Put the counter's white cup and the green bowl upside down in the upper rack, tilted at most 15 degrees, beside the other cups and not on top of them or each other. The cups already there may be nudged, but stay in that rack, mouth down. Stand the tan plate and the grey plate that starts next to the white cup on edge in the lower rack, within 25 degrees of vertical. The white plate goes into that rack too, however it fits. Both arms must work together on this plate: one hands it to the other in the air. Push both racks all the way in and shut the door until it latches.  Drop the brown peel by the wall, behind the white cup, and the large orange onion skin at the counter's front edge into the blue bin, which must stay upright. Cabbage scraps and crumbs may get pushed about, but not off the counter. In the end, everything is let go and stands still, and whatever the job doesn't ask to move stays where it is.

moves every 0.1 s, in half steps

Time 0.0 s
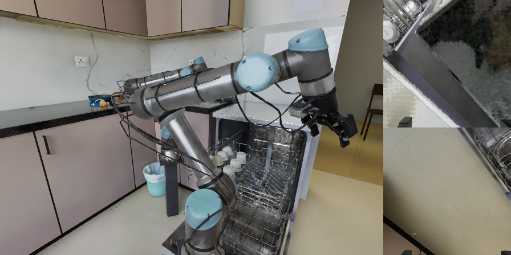C518 R604555381546588512473501596088 L545556599546588515471499596088

L488490530496486500460
L477482558493470502460
L460466607487446501460
L446454644480428501490
L432446675476412501464
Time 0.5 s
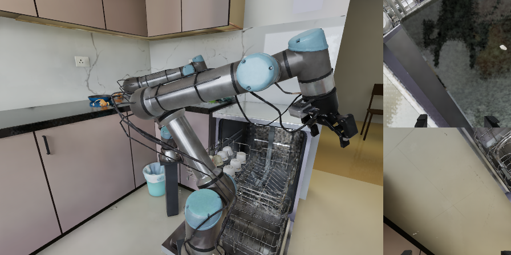C518 R604555381546588512473501596088 L541552609542589519454503589054

L424440694474404501480
L417436706472398500493
L415436712472396500493
L414436715470394499500
L411436716470394499500
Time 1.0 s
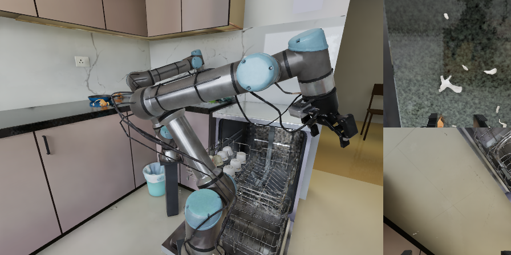C518 R604555381546588512473501596088 L529543640530592525416513552040

L411436716471394497500
L411438716472394495500
L410440718472394494500
L410442718472392494500
L410448718471390491500
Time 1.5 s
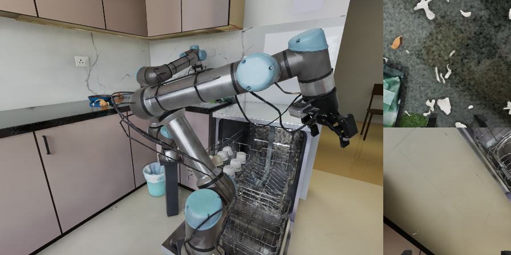C518 R604555381546588512473501596088 L517533672518595525402519498040

L410452718471388491500
L413466711471388491500
L417478702472390489500
L430498673473398492500
L441514646473408492500
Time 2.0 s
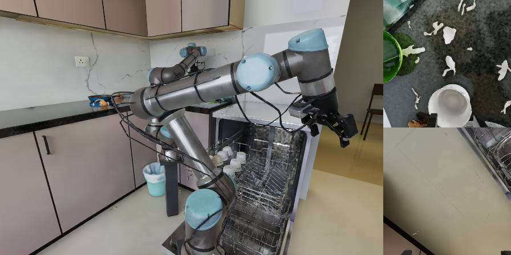C518 R604555381546588512473501596088 L505528702510598519420519443040

L457528610477424493500
L471536581480438496500
L482530551486458497500
L490522531490474498500
L493514517494486500500
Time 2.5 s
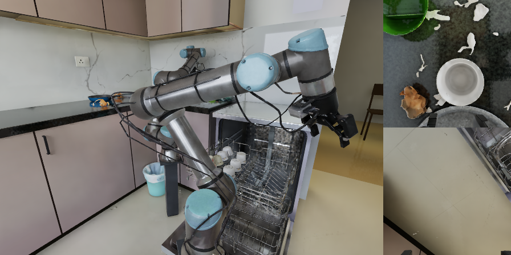C518 R604555381546588512473501596088 L501532714508599512441515420040

L496508509496492500500
L499504504
L499504502
hold
hold
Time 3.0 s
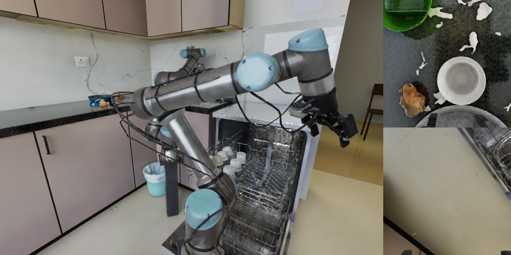C518 R604555381546588512473501596088 L500533715508599511443513419040

hold
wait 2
L502524479
L503550460
L506574440
L508590426
